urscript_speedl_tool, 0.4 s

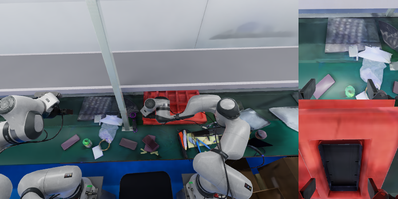R 10 1052 731, 4 87 49, -100 0 8, 89. L -512 708 462, 1 88 48, 100 -1 0, 89. Camera 1104, -1 78 62, 100 1 0

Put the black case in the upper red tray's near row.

speedl(in_tool([0.110, -0.073, -0.114, 0.00, -0.02, -0.23]), a=5) # right
rq_move(1) # right
speedl(in_tool([0.000, 0.000, 0.000, 0.00, 0.00, 0.00]), a=5) # left
rq_move(0) # left
